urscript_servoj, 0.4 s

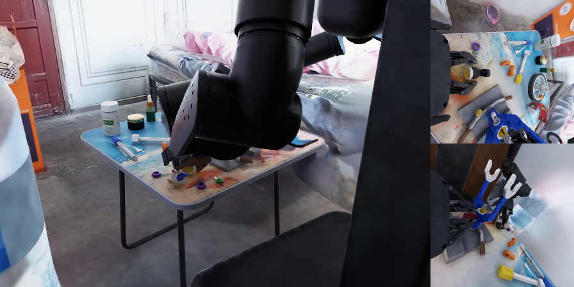R joints -31 -20 54 -53 -28 26 79, 351 -27 80, -40 84 -36, 70 3 -72, 16. L joints 21 27 -21 -114 24 47 10, 338 143 21, 58 -24 -78, -37 -93 1, 46. Camera -349 657 461, 69 -61 -40, -66 -75 0
servoj([-0.5356, -0.3406, 0.9458, -0.9271, -0.4961, 0.4575, 1.3757]) # right
rq_move(216) # right
servoj([0.3585, 0.4655, -0.3670, -1.9946, 0.4219, 0.8129, 0.1738]) # left
rq_move(142) # left

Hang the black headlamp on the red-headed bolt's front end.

rq_move(255) # right
servoj([0.3486, 0.4598, -0.3764, -1.9744, 0.4155, 0.8028, 0.1700]) # left
rq_move(151) # left
